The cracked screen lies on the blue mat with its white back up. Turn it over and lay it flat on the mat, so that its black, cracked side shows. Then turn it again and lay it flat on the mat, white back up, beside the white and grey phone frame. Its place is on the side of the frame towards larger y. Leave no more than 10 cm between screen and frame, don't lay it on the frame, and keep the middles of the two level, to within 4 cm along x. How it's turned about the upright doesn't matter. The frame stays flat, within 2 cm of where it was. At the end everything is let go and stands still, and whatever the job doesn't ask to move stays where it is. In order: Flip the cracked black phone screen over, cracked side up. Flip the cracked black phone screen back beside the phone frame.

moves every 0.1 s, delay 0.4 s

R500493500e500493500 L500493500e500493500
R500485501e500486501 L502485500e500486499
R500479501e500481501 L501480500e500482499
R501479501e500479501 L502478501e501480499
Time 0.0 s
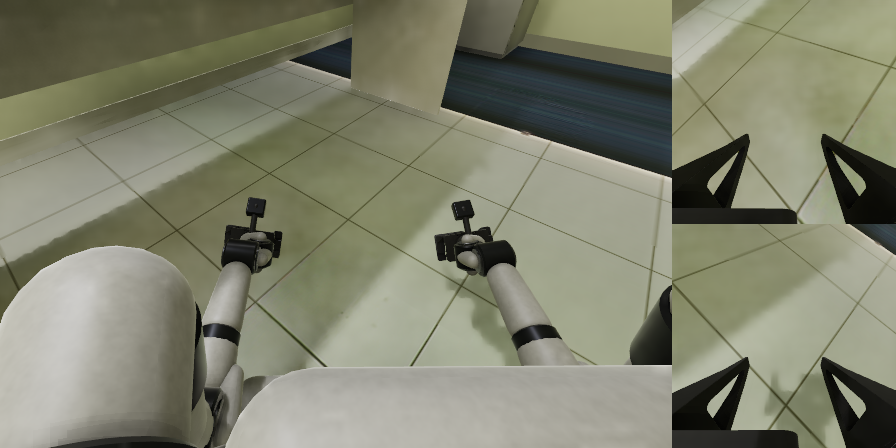C546 R576661383509566575598481504089e568608265 L440659385488564576598520499089e450608266

R500477501e499476501 L502477500e501477499
R500476501e500477501 L501477500e500478499
R500477501e500478501 L501478500e500479499
R500478501e500478501 L502478500e501479499
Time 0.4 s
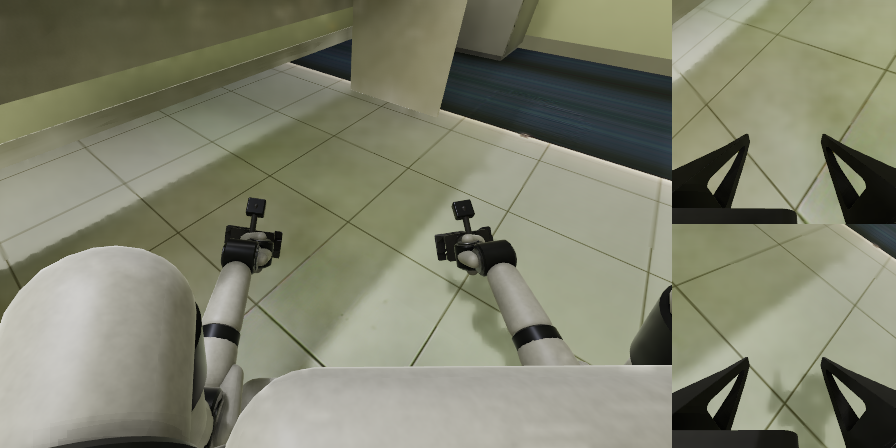C546 R576661383509566575598482504089e568608265 L440659385488565575598519499089e450608266

R500478501e500478501 L502478500e501479499
R501477501e500478501 L501478500e500479499
R501478501e500478501 L501478500e500479499
R500478501e500478501 L501478500e500479499
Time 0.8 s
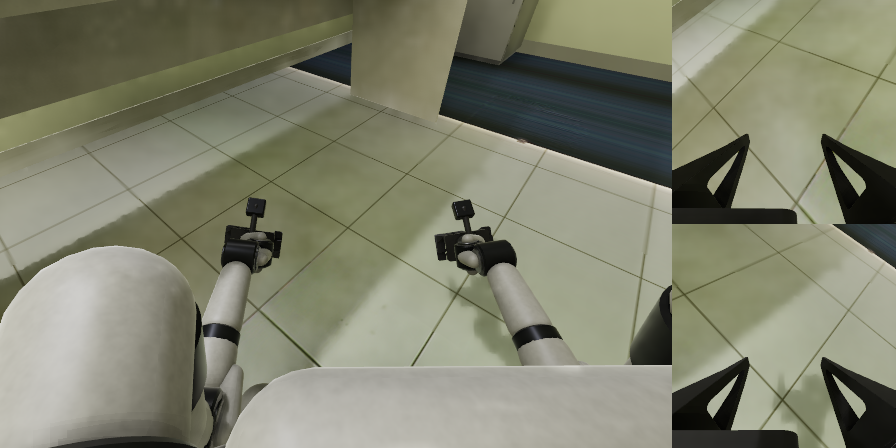C546 R576661383509566575598482504089e568608265 L440659385488565575598519499089e450608266

R500478501e500478501 L502478500e500479499
R500478501e500478501 L502478500e501479499
R501478501e500478501 L501478500e501479499
R501478500e500478501 L501478500e500479499
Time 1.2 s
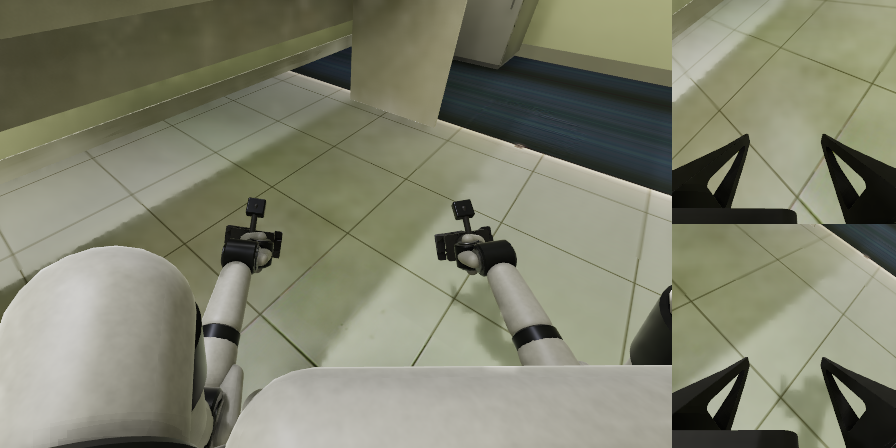C546 R576661383509566575598482504089e568608265 L440659385488565575598519499089e450608266

R500479500e500479500 L501478500e500479500
R500478500e499478501 L500478500e500479499
R500478500e500478501 L500479500e500479499
R500478501e500478501 L501478500e500479499
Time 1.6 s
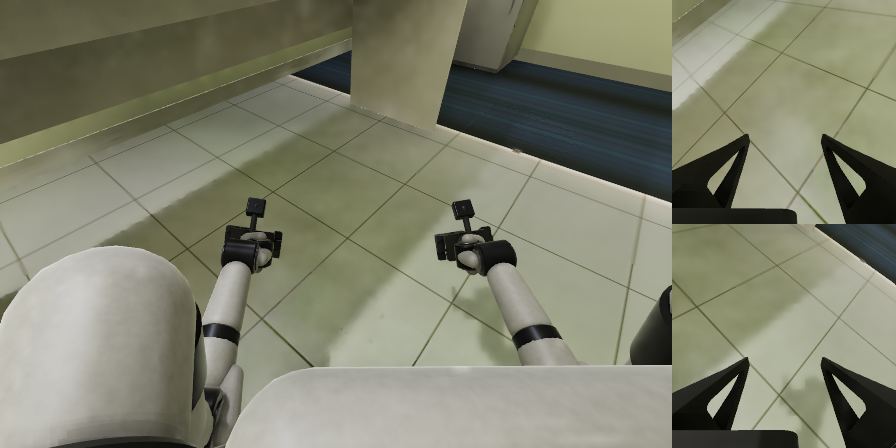C546 R576661383509566575598482504089e568608265 L440659385488565575598519499089e450608266

R501478501e500478501 L501478500e500479499
R501478500e500478500 L501478500e501479499
R500479500e500478500 L501478500e501479499
R500478500e500478501 L501478500e500479499
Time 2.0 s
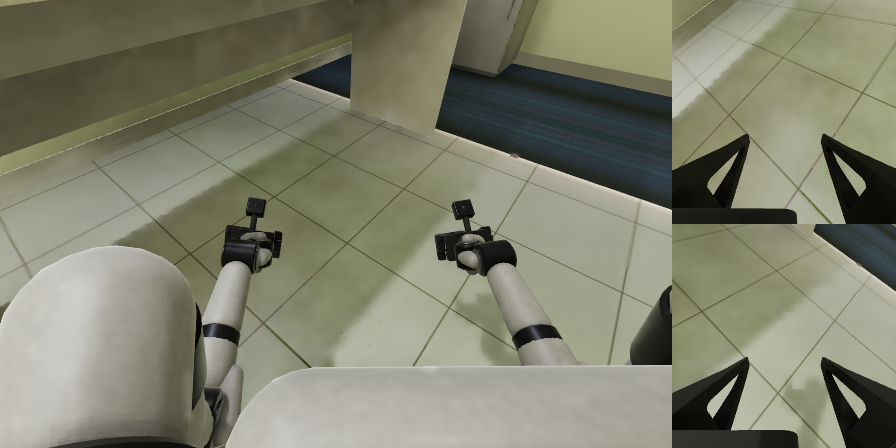C546 R576661383509566575598482504089e568608265 L440659385488565575598519499089e450608266

R500478501e500478501 L501478500e500479499
R500478501e500478501 L501478500e500479499
R501478500e500478500 L501479500e500479499
R501479500e500479500 L501479500e500479499
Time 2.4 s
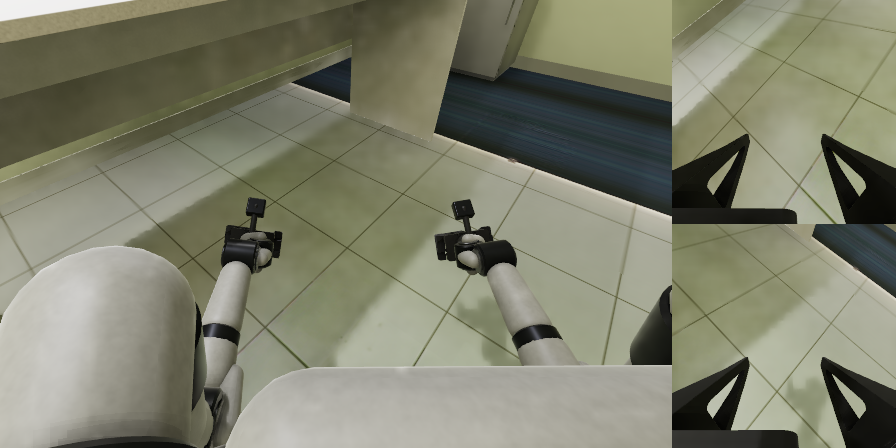C546 R576661383509566575598482504089e568608265 L440659385488565575598520499089e450608266

R500479500e499478500 L501478500e500479499
R500478500e500478500 L501478500e501479499
R500478500e500478500 L501478500e501479499
R500478501e500478501 L501478500e500479499
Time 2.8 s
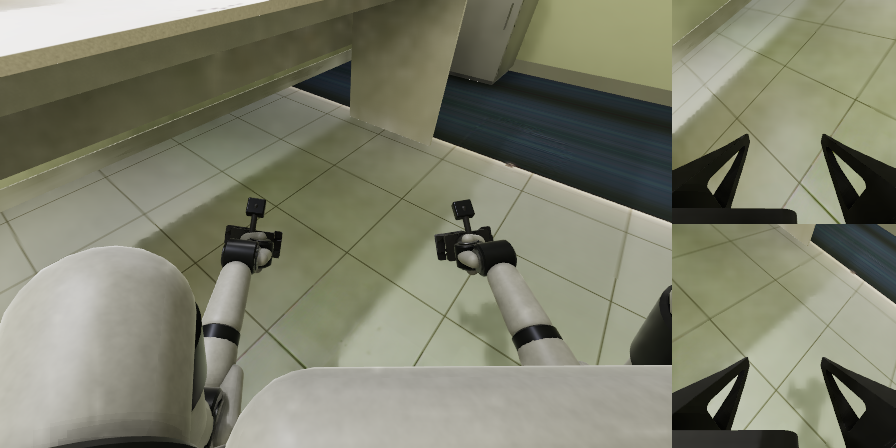C546 R576661383509566575598482504089e568608265 L440659385488565575598520499089e450608266

R500478501e500478501 L501478500e500479500
R501478500e500478500 L501478500e500479499
R500479500e500478500 L501478500e500479499
R500478500e500478500 L501478500e500479499
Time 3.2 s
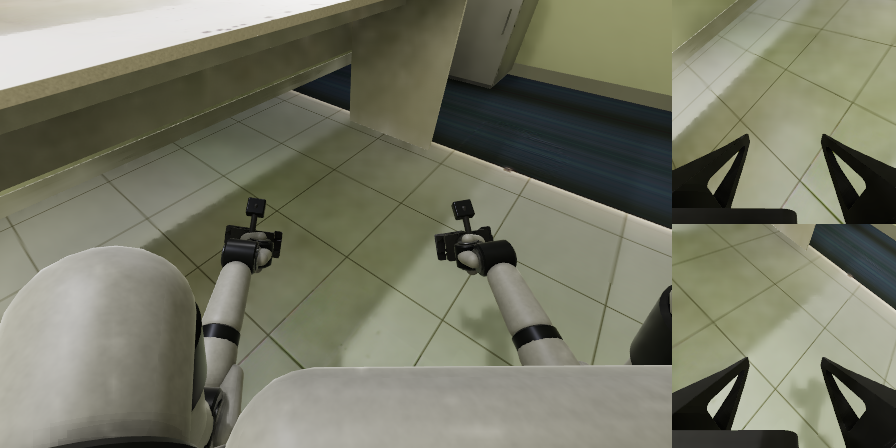C546 R576661383509566575598482504089e568608265 L440659385488565575598520499089e450608266

R501478500e500478500 L500478500e500479500
R501478500e500478500 L501478500e500479500
R500478501e500478501 L501478500e500479500
R500478501e500478501 L500479500e500479500
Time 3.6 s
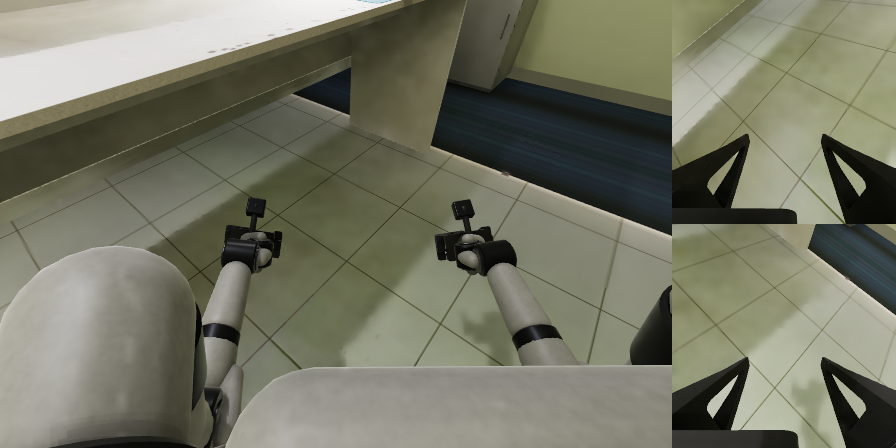C546 R576661383509566575598482504089e568608265 L440659385488565575598520499089e450608266

R500478500e500478500 L500479500e501479500
R500479500e500478500 L501478501e501479500
R501479500e500478500 L501478500e500479500
R501479500e500479500 L501478500e500479500
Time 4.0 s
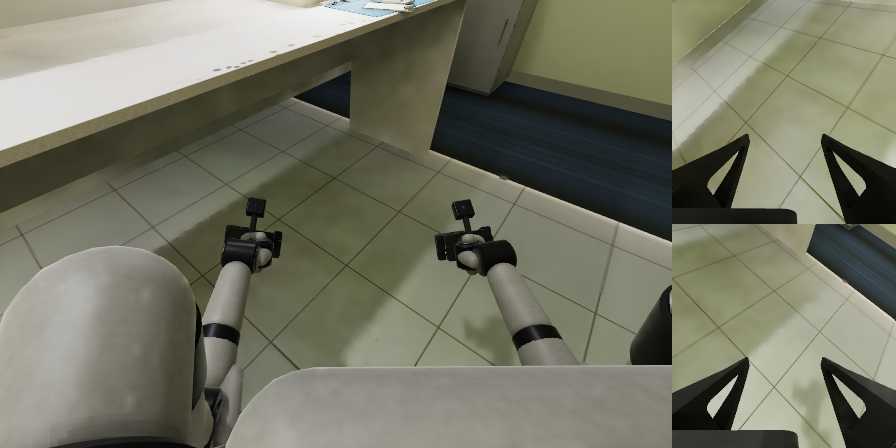C546 R576661383509566575598482504089e568608265 L440659385488565575598520499089e450608266

R500478500e500478500 L500478500e500479500
R500478501e500478501 L500478500e500479500
R500478501e500478501 L501478500e500478500
R500478500e499478500 L501479500e500478500
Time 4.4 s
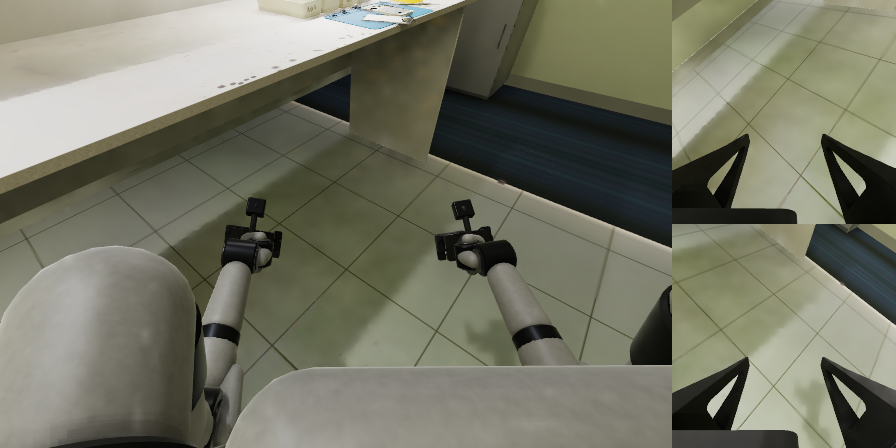C546 R576661383509566575598482504089e568608265 L440659385488564576598520499089e450608266

R500479500e500478500 L501479500e500479500
R501478500e500478500 L501479500e500479499
R501478500e500478500 L501479500e501479499
R500478500e500478500 L500478500e500479499
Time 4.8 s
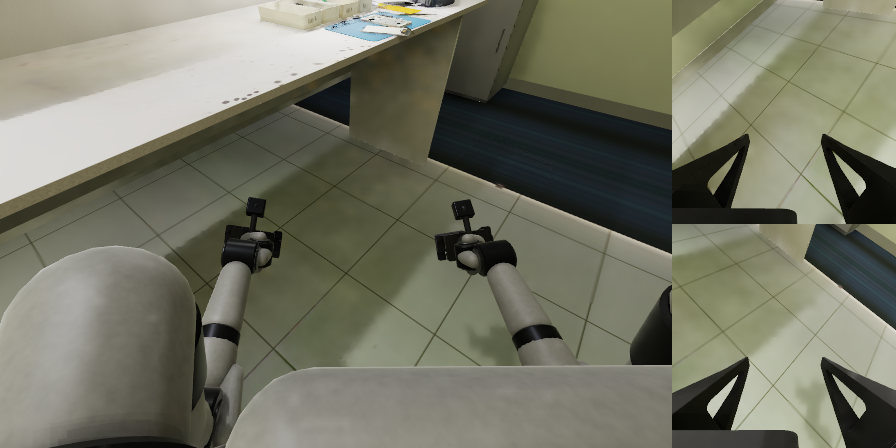C546 R576661383509566575598482504089e568608265 L440659385488564576598520499089e450608266

R500478501e500478501 L500479500e500479499
R500478501e500478501 L501479500e500479499
R500478500e500478501 L501478500e500479499
R501478500e500478500 L500478500e500479499
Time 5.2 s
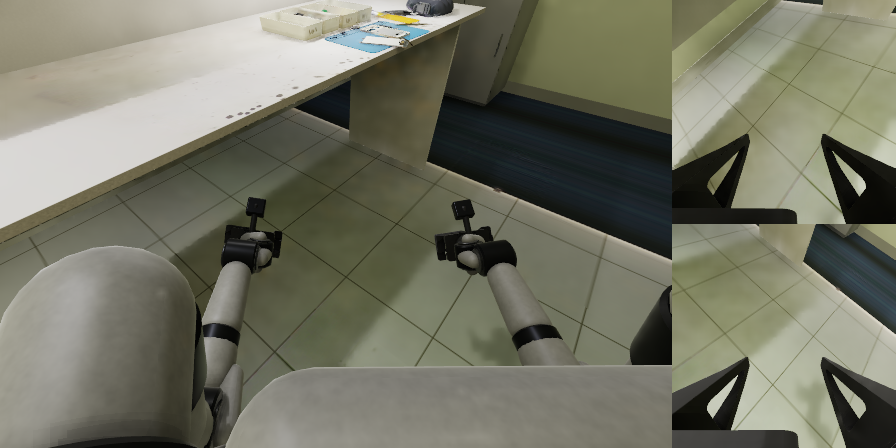C546 R576661383509566575598482504089e568608265 L440659385488564576598520499089e450608266

R500478501e499478501 L500479500e500479499
R500484501e499484501 L501485499e500485499
R500491500e500491500 L501491500e500492499
R500496500e500496500 L500497500e500496500
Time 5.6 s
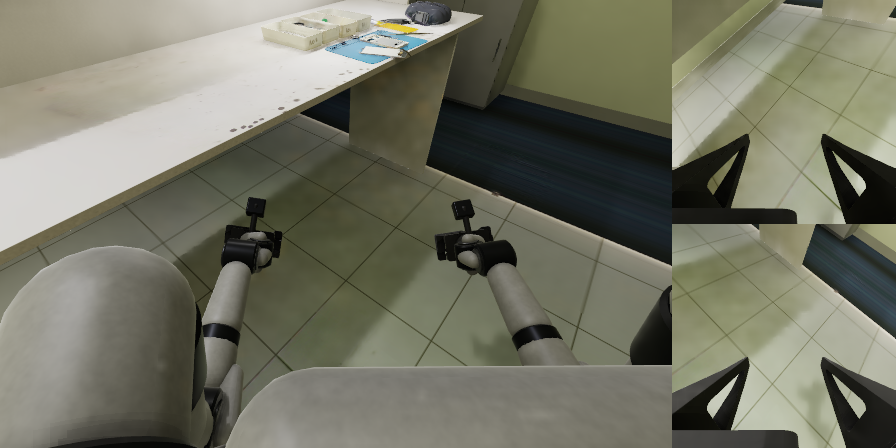C546 R576661383509566575598482504089e568609265 L440659385488564576598520499089e450608266

R500498501e500497501 Le501498500
Re499498501 Le501498499
Re499498500 Le501498499
hold
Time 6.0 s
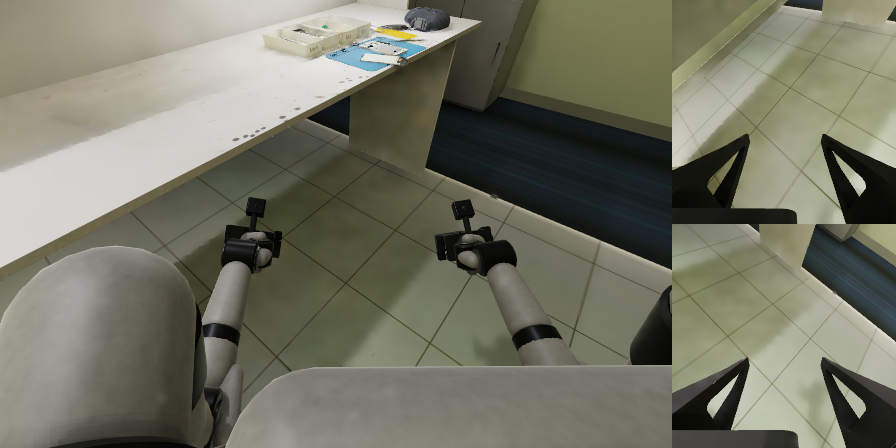C546 R576661383509566575598482504089e568608265 L440659385488564576598520499089e450608266

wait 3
B503496503
B506492507
B509489511
B511486512
B512485513
B512485513
B512484513
B513485513
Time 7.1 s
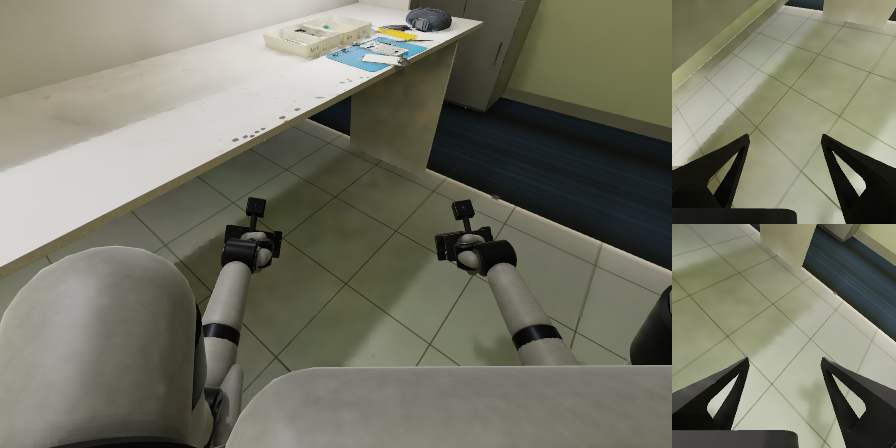C546 R576661383509566575598482504089e568608265 L440659385488564576598520499089e450608266

B513484513
B513485513
B512484513
B512485513
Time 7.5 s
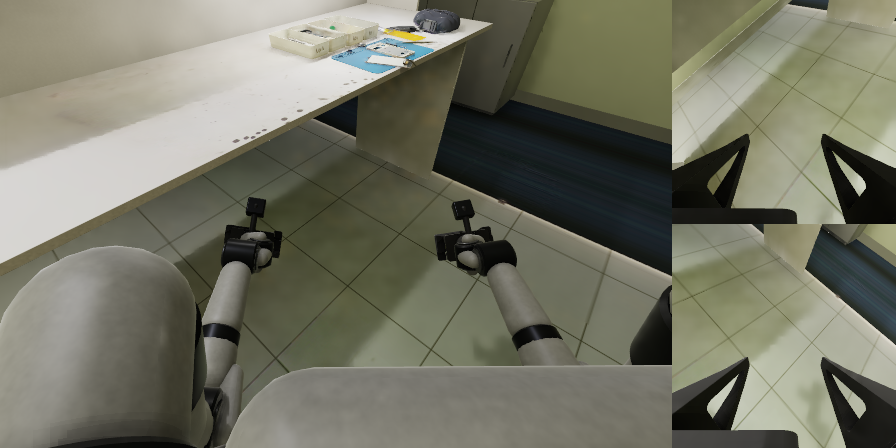C546 R576661383509566575598482504089e568608265 L440659385488564576598520499089e450608266

B512485513
B512485513
B512484513
B512484513
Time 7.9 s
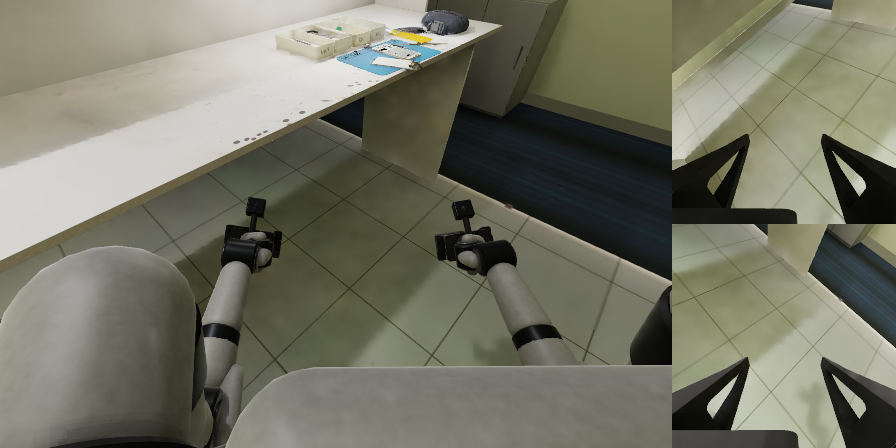C546 R576661383509566575598482504089e568608265 L440659385488564576598520499089e449608266

B512484514
B512484514
B512485513
B512485513
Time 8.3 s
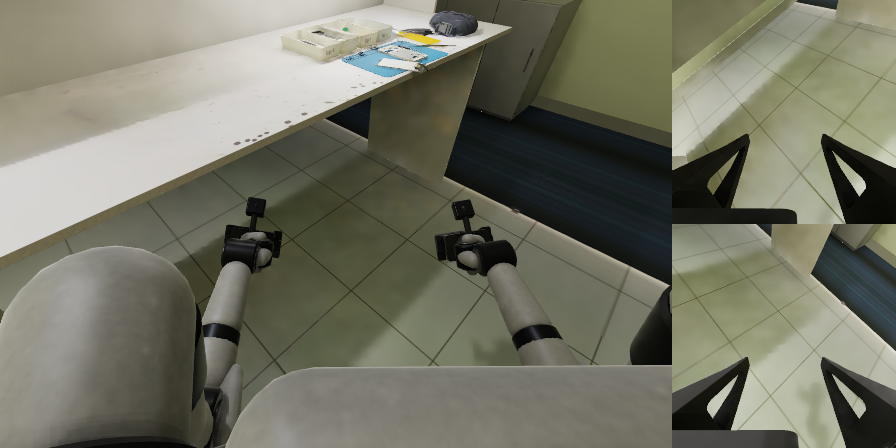C546 R576661383509566575598482504089e568608265 L440659385488564576598520499089e449608266

B512485513
B512485513
B512484513
B512484513
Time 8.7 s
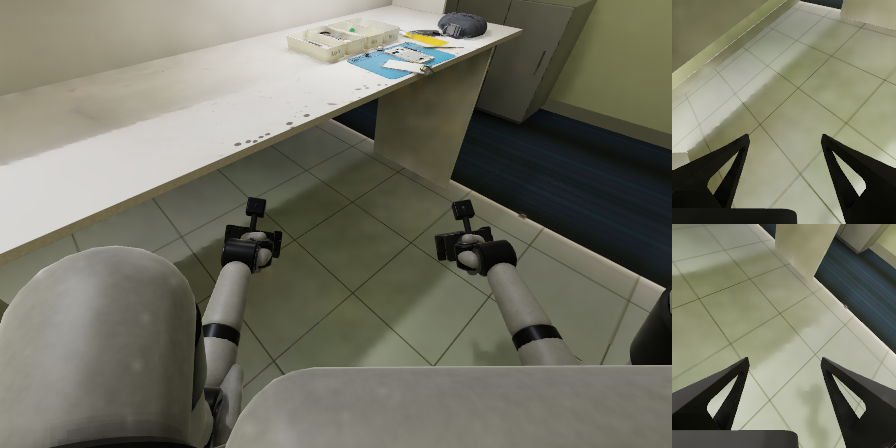C546 R576661383509566575598482504089e568608265 L440659385488564576598520499089e450608266

B512484513
B512484513
B512485514
B512485514
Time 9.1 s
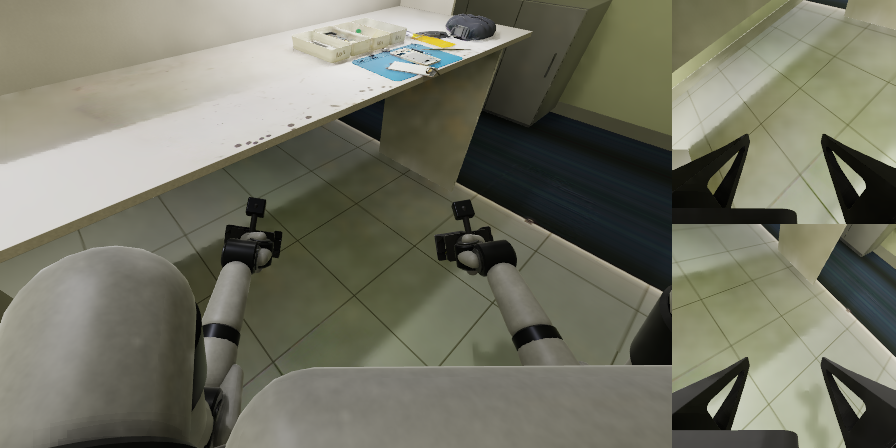C546 R576661383509566575598482504089e568608265 L440659385488564576598520499089e450608266

B512485513
B512485513
B512484513
B512484513
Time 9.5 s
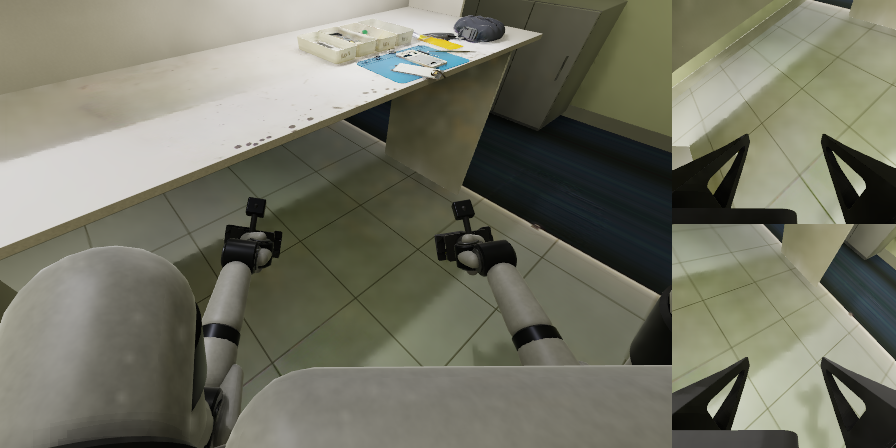C546 R576661383509566575598482504089e568608265 L440659385488564576598520499089e450608266

B512484513
B512484513
B512485513
B512485513
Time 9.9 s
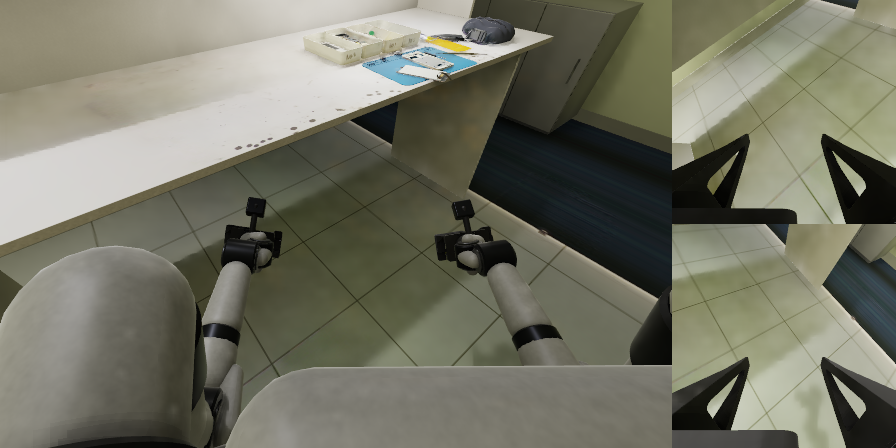C546 R576661383509566575598482504089e568608265 L440659385488564576598520499089e450608266

B512485513
B512484514
B512484513
B512484513
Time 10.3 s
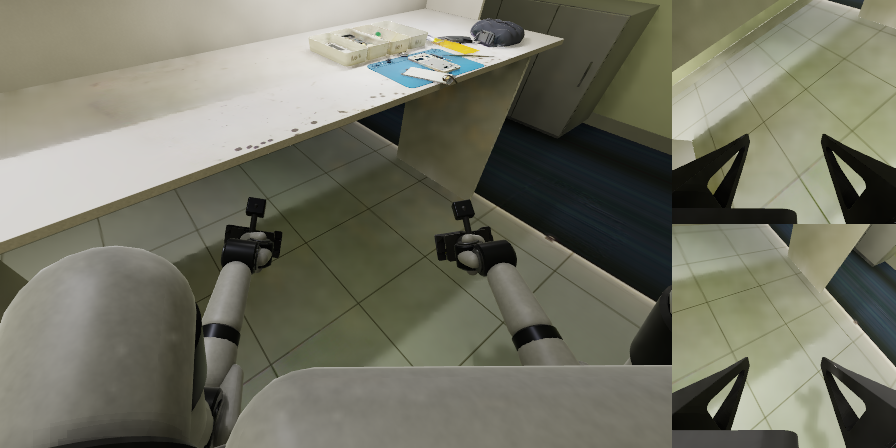C546 R576661383509566575598482504089e568608265 L440659385488564576598520499089e450608266

B512484513
B512484513
B512485514
B512485514
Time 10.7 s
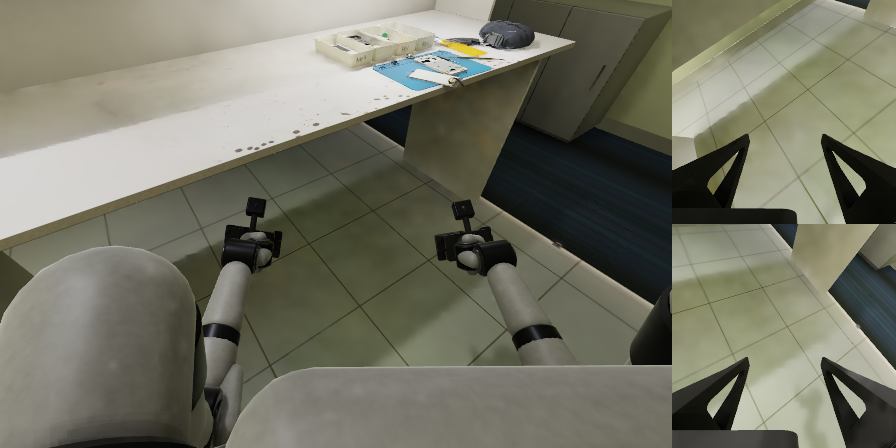C546 R576661383509566575598482504089e568608265 L440659385488564576598520499089e449608266

B512485513
B512484513
B511484513
B511484513
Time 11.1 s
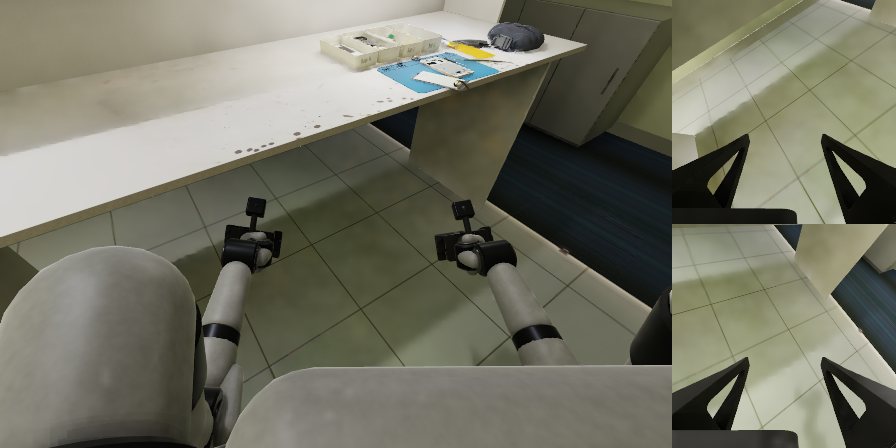C546 R576661383509566575598482504089e568608265 L440659385488564576598520499089e450608266

B511484514
B512484513
B512484513
B512485513
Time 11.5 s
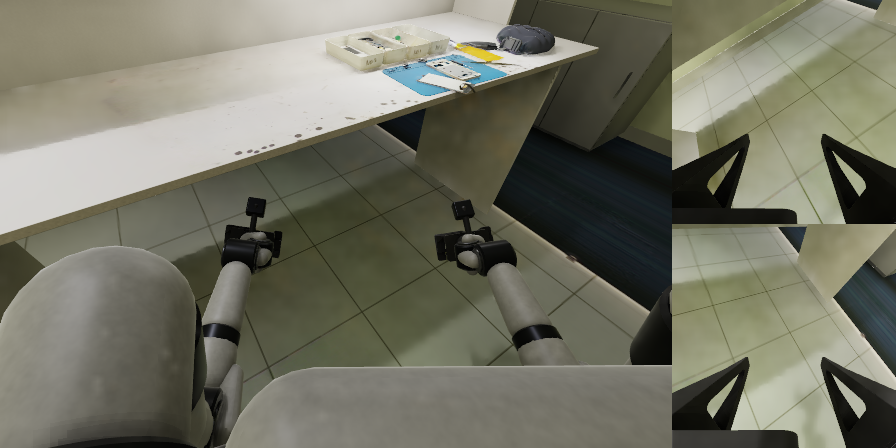C546 R576661383509566575598482504089e568608265 L440659385488564576598520499089e450608266

B512485513
B512485513
B512484514
B512484514
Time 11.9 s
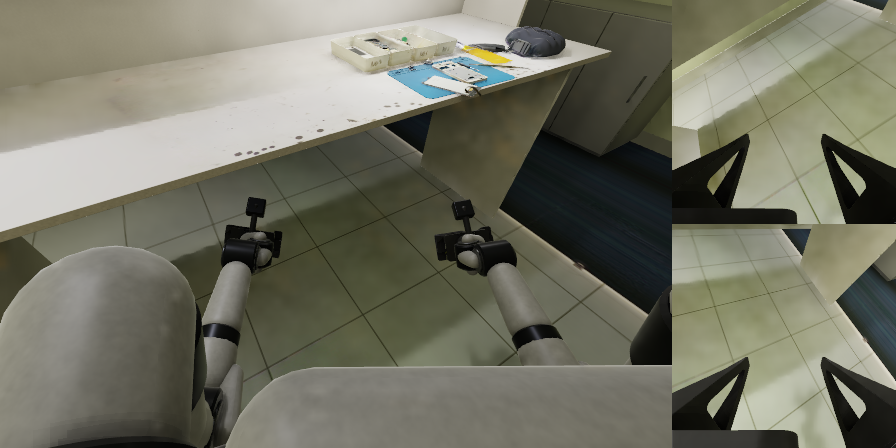C546 R576661383509566575598482504089e568608265 L440659385488564576598520499089e449608266

B512484513
B511484513
B511484513
B511484513
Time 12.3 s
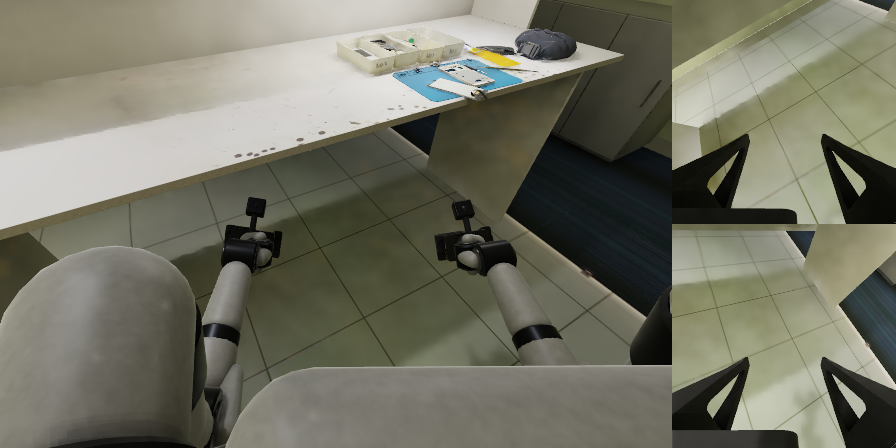C546 R576661383509566575598482504089e568608265 L440659385488564576598520499089e450608266

B512485514
B512485513
B512485513
B512484513
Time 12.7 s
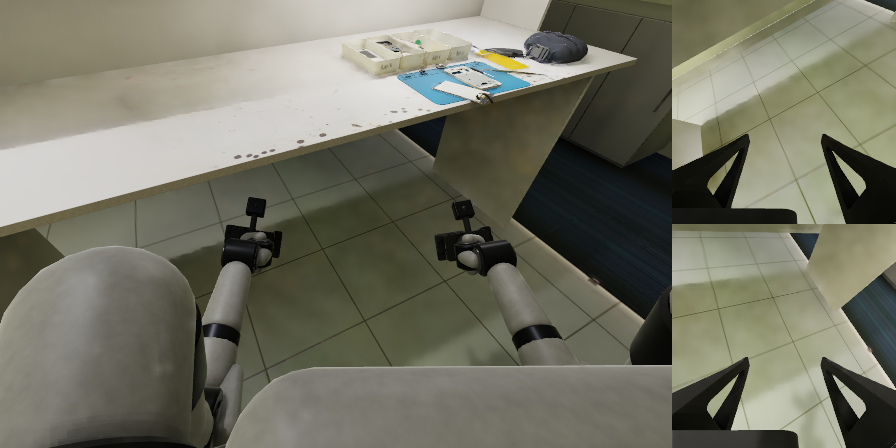C546 R576661383509566575598482504089e568608265 L440659385488564576598520499089e450608266

B511484513
B511484514
B511484514
B512484513
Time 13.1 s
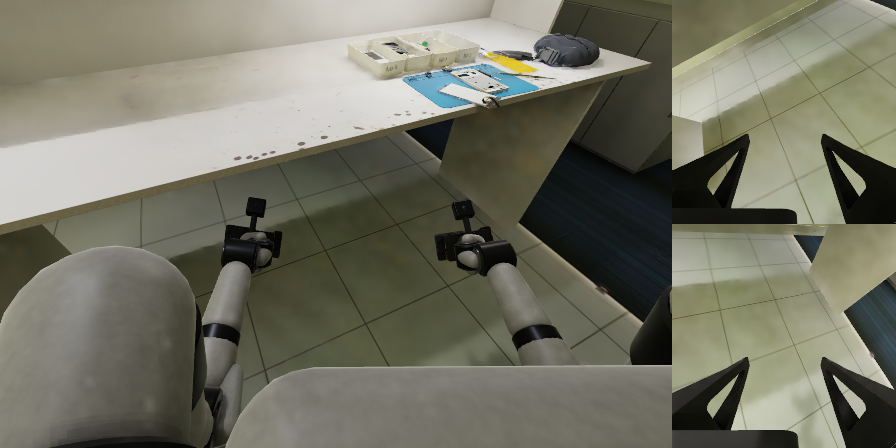C546 R576661383509566575598482504089e568608265 L440659385488564576598520499089e450608266

B512484513
B512484513
B512484513
B511484514
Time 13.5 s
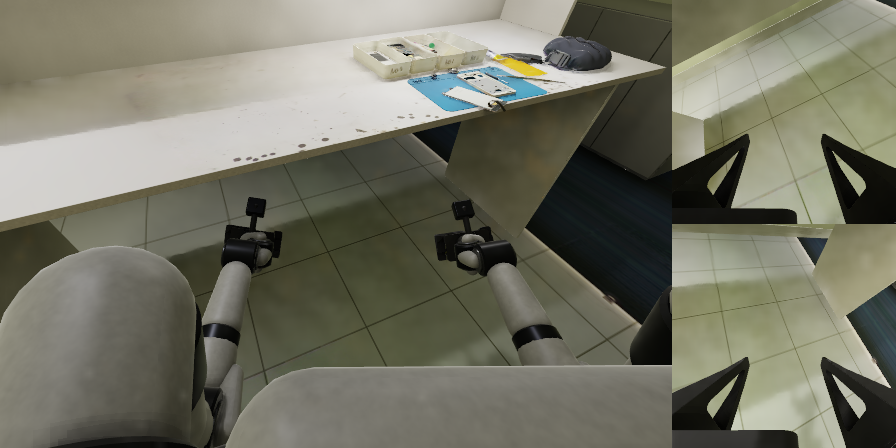C546 R576661383509566575598482504089e568608265 L440659385488564576598520499089e450608266

B511485513
B511485513
B511485513
B512484514
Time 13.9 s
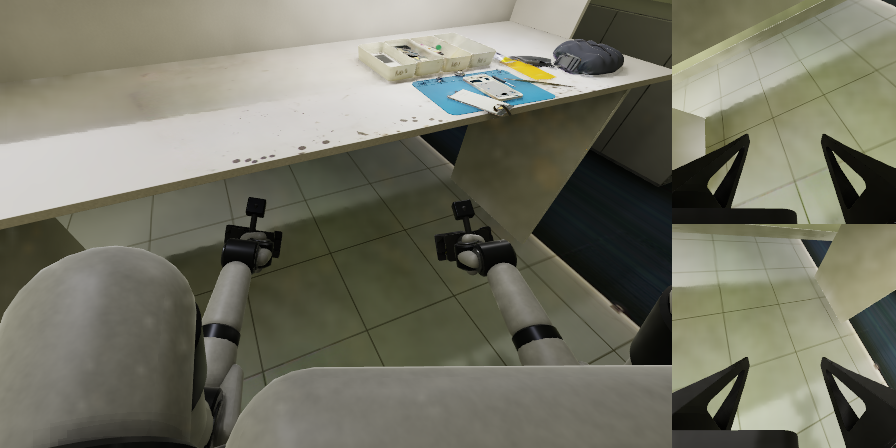C546 R576661383509566575598482504089e568608265 L440659385488564576598520499089e449608266

B512484514
B512484514
B512484513
B511484513
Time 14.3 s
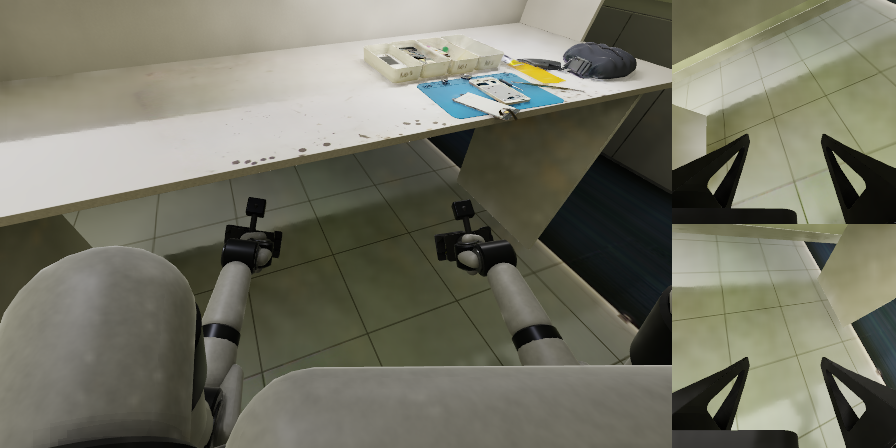C546 R576661383509566575598482504089e568608265 L440659385488564576598520499089e450608266

B511484513
B511484513
B511484513
B508488509
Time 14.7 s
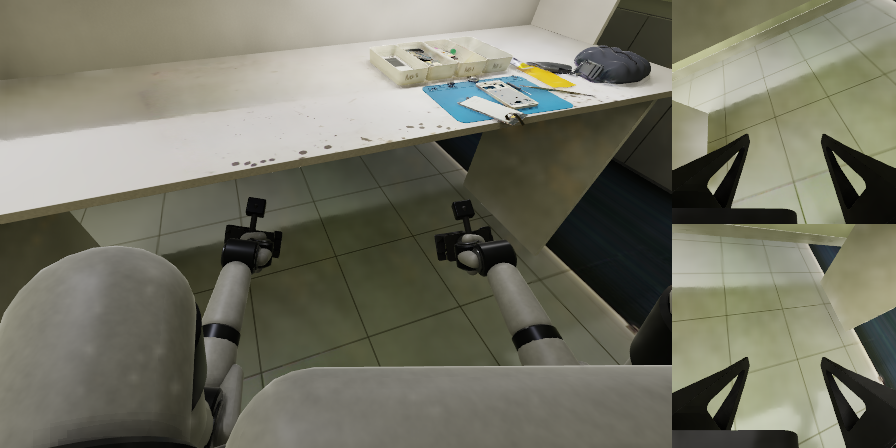C546 R576661383509566575598482504089e568608265 L440659385488564576598520499089e450608266

B505492505
B503496502
hold
hold
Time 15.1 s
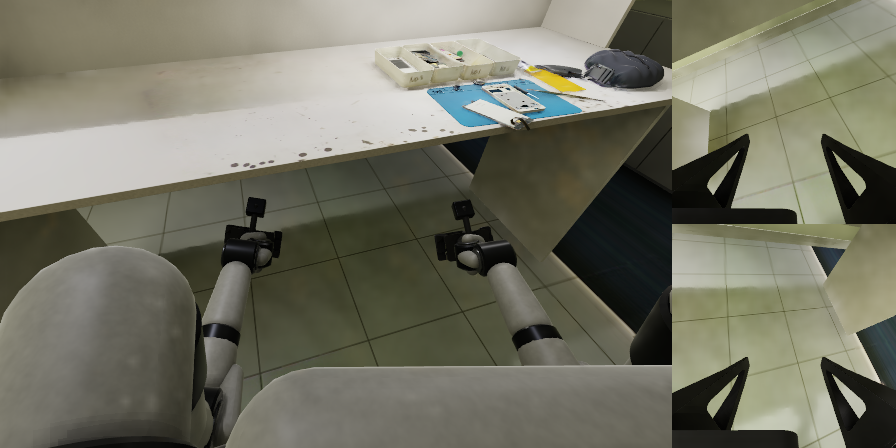C546 R576661383509566575598482504089e568608265 L440659385488564576598520499089e449608266

hold
R507476498502495502500
R515452497504490505500
R523438497505487505500
R523442495504487504500
R518446494503487504500
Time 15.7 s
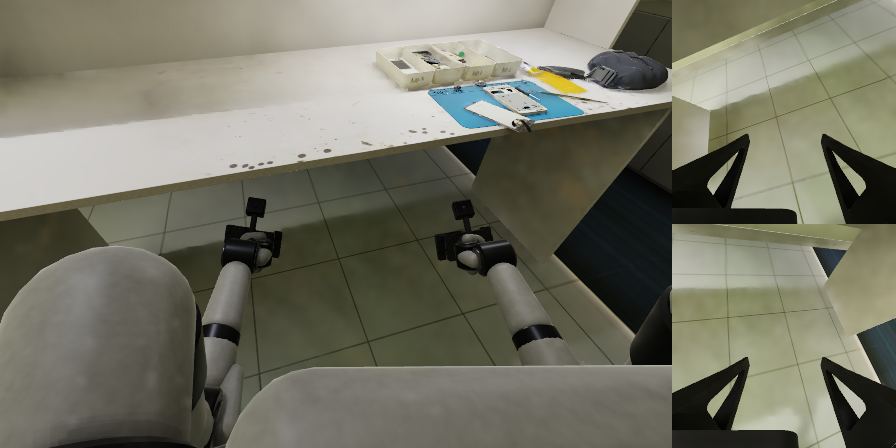C546 R575660382508566575598482505089e570608264 L440659385488564576598520499089e450608266

R517448493503488505500
R518446493504488505500
R517445494504487505500
R516446494503487505500
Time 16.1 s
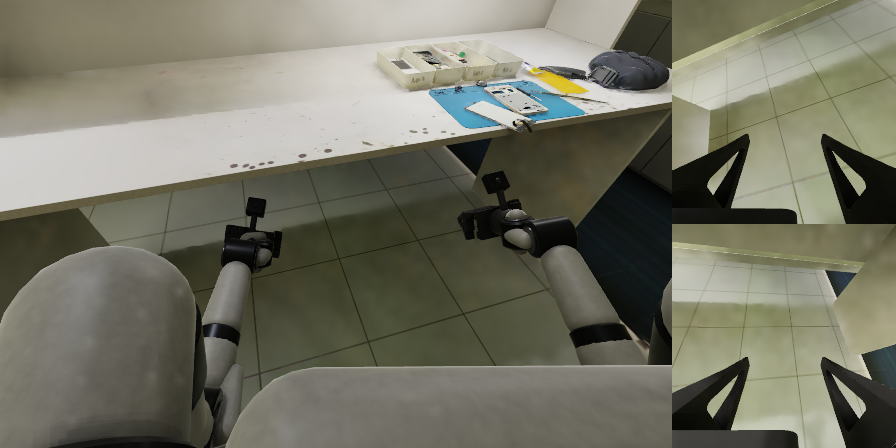C546 R583635383490560579597489521089e583604259 L440659385488564576598520499089e450608266

R516444495504487504500
R516440497505487504500
R517439498505487505500
R517441501505487505500
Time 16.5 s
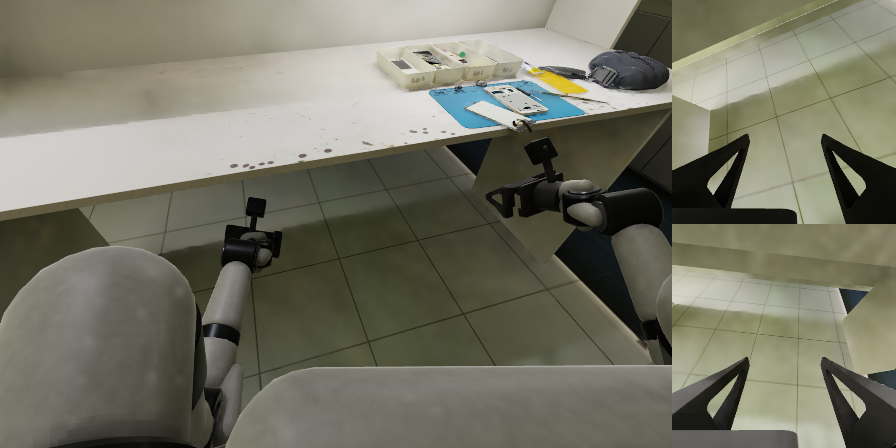C546 R590614380471554579593495537089e593596257 L440659385488564576598520499089e449608266

R516442504505487505500
R507460512503492503500
R500477517
R493491516
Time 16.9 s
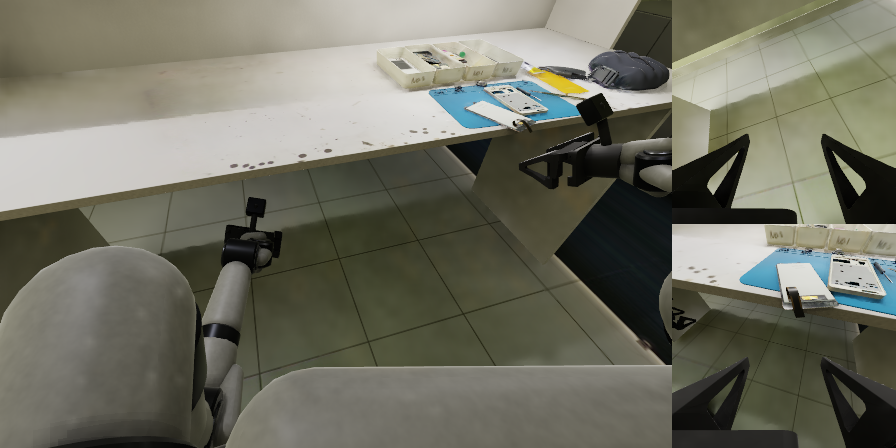C546 R596590378453547575584499554089e601587259 L440659385488564576598520499089e449608266

R497495513
R500497511
R498495510
R499494509
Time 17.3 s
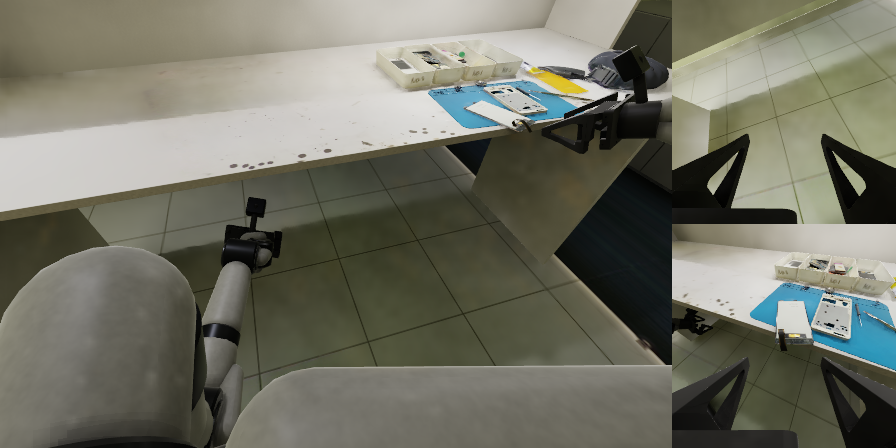C546 R598576383444542571578500562089e605578265 L440659385488564576598520499089e449608266

R500496508
R500498508
R499497508
R499498506
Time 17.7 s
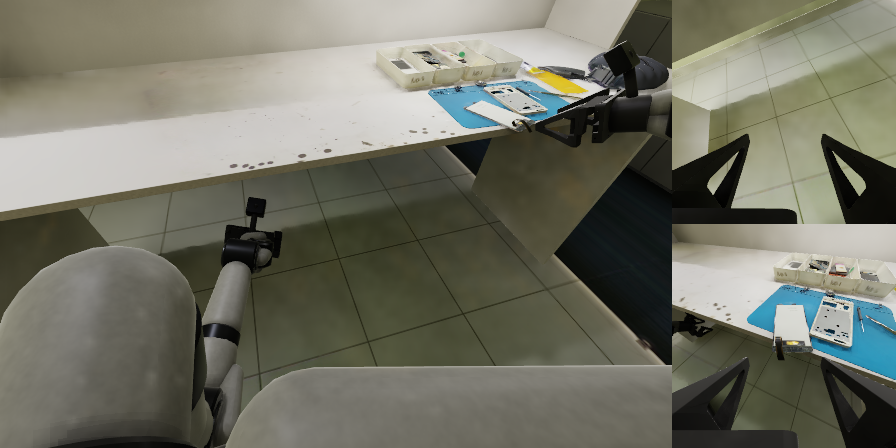C546 R597575386444543571578501562089e605576269 L440659385488564576598520499089e449608266

R500498503
R501500502
R501501501
R501501501
